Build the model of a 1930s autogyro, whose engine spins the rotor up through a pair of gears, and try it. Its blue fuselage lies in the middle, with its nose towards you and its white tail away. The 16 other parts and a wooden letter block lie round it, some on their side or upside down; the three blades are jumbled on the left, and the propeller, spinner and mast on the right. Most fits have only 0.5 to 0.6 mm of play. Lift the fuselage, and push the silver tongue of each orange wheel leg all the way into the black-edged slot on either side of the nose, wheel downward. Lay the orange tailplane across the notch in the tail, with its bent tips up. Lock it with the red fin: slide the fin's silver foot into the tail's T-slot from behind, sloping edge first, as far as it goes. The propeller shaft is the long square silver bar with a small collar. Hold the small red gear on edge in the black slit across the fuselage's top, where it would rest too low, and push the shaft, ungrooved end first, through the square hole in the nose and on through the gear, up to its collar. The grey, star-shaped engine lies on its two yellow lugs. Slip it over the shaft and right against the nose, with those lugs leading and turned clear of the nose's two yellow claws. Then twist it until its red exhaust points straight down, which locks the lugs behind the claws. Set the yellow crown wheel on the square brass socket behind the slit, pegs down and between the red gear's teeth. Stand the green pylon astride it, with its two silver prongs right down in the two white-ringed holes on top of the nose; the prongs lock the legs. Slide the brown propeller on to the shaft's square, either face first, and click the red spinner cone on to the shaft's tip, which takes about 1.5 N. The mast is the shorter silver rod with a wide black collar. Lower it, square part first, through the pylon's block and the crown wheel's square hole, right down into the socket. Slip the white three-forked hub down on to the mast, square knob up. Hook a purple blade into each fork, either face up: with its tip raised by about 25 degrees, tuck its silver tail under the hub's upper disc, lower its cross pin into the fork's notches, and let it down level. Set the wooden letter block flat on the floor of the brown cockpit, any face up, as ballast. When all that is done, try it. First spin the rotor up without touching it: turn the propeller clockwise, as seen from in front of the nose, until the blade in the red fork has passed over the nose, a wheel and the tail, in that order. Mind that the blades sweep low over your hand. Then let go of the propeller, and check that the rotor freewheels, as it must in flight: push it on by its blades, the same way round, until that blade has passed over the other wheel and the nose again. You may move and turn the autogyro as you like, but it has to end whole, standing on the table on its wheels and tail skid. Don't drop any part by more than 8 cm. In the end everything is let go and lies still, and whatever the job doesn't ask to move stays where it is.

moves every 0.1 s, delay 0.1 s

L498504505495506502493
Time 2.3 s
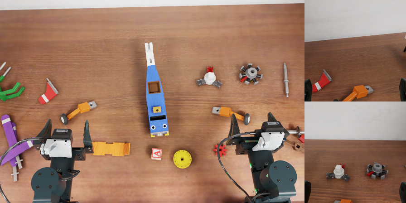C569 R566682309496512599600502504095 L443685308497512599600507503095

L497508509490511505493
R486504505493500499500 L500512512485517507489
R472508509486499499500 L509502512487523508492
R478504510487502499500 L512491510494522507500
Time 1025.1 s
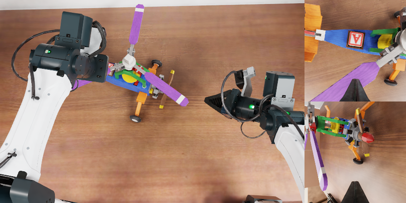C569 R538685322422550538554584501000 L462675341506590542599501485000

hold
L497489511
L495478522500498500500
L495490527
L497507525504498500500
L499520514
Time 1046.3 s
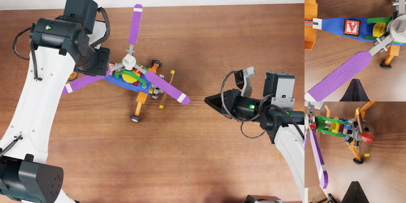C569 R538685322422550538554584501000 L463670338504596527598501482000

L494514515499497500500
L494514514498497500500
L493516514498497500500
L494514512498497500500
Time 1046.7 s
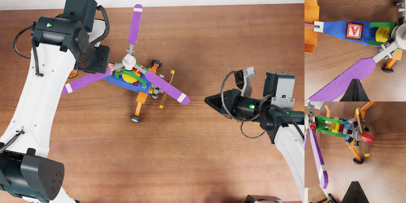C569 R538685322422550538554584501000 L462672341503596527599501484000

L495512509
L496511507
L496510507
L496510507
L496510507
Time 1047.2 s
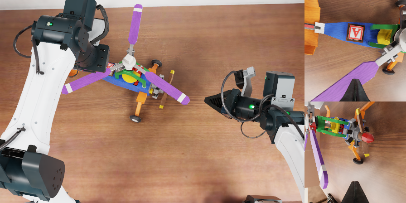C569 R538685322422550538554584501000 L462673342503596527599501484000

L497509506
L498505504
L500501502
hold
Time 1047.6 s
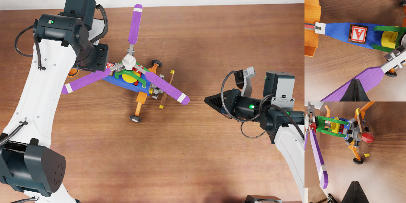C569 R538685322422550538554584501000 L461675343502597526599501485000

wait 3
L498505510
L496510519500498500500
L496519516
L498525507
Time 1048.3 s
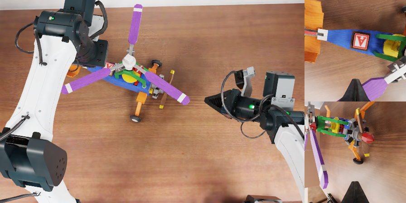C569 R538685322422550538554584501000 L460678349502596527599501487000

L500524493
L500527481496501501500
L503516470497502501500
L506502464500503500500
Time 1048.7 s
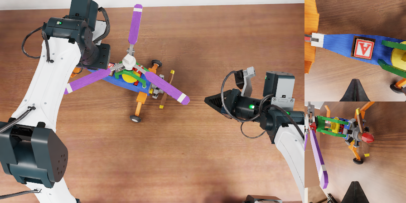C569 R538685322422550538554584501000 L460688347502597524599501487000

L511491461502505500500
L517491461502507500500
L520496466500508500500
L518500470499508500500
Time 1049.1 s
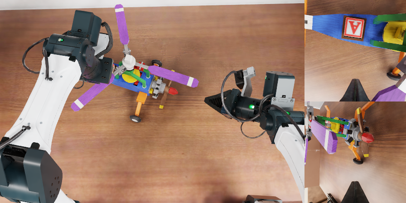C569 R538685322422550538554584501000 L464685338504596527598501482000

L516501475499507500500
L515499477500506500500
L515498480500506500500
L514497481500506500500
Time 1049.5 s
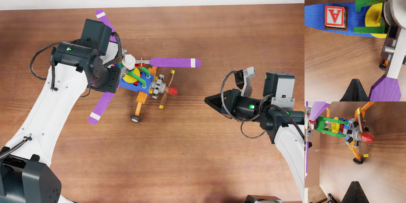C569 R538685322422550538554584501000 L469686333505596526597501476000

L511488483500505500500
L508479484500504500500
L505468487
L504457494503502499500
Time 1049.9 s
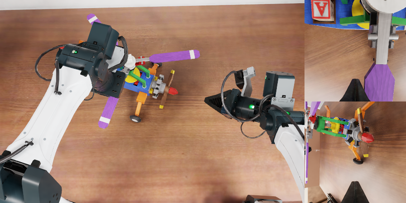C569 R538685322422550538554584501000 L471684330505597523596501472000

L503467496504502499500
L504482496503502500500
L503493493
L502494493
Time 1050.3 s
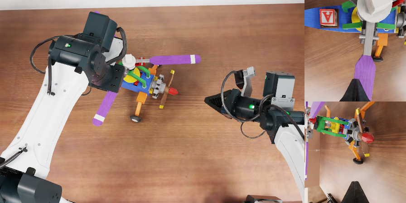C569 R538685322422550538554584501000 L472676330506597525596501472000

L501494494
L501494494
L501494495
L501494497
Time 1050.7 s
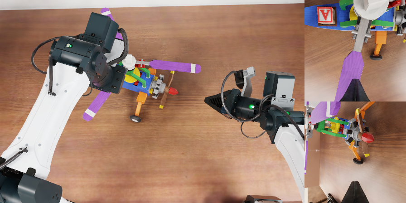C569 R538685322422550538554584501000 L472676329506597524596501471000

L500495498
L499497499
hold
hold
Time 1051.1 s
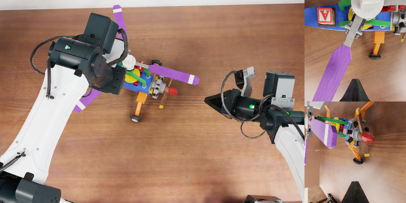C569 R538685322422550538554584501000 L473674329507596526596501471000

hold
hold
hold
hold
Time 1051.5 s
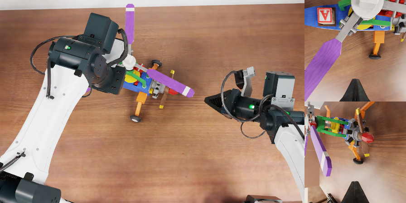C569 R538685322422550538554584501000 L473674329507596526596501471000

hold
hold
hold
hold
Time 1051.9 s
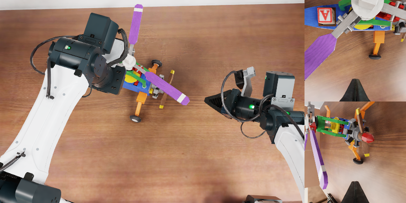C569 R538685322422550538554584501000 L473674329507596526596501471000

hold
hold
L492490510500497500500
L484479520500494500500
L480486530501492499500
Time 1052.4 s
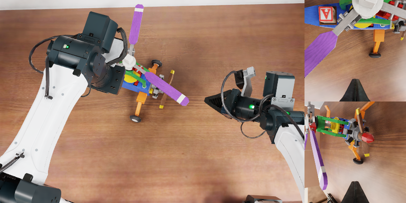C569 R538685322422550538554584501000 L471669330506596527596501473000

L480505530499492500500
L483518523496494500500
L488517518496495500500
L491515515497496500500
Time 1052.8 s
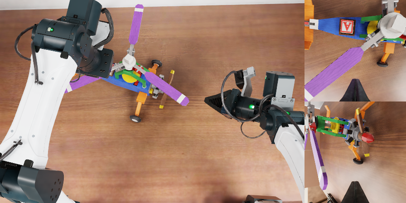C569 R538685322422550538554584501000 L465668337504596528598502480000

L494515513498497500500
L495516512
L495517512
L495519510498497500500
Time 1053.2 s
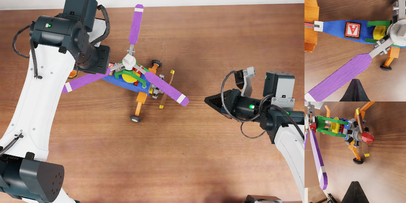C569 R538685322422550538554584501000 L463669339504596528598502483000

L495521509497498500500
L495523507496498500500
L495524504494498500500
L497523503494498500500
